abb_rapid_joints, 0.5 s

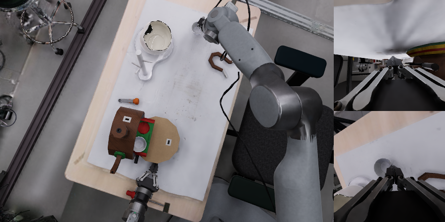R joints 43 44 -145 43 -142 -19 32, 570 -706 55, 25 -23 -94, -97 -9 -23, 5. L joints -22 -68 105 -103 103 15 14, 383 -159 36, 24 -85 -47, 96 28 0, 0. Camera 399 -233 1037, 8 -11 -99, -78 -62 1
T_ROB_R: MoveAbsJ [42.6,43.7,-144.8,42.9,-141.7,-18.8,32.0], vmax, fine, tool0;
T_ROB_R: g_MoveTo 4.6;
T_ROB_L: MoveAbsJ [-22.1,-67.6,105.2,-103.2,103.3,15.2,13.7], vmax, fine, tool0;
T_ROB_L: g_MoveTo 0.0;

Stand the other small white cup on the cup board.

T_ROB_R: MoveAbsJ [45.9,43.9,-145.2,47.1,-140.1,-14.2,32.8], vmax, fine, tool0;
T_ROB_R: g_MoveTo 0.0;
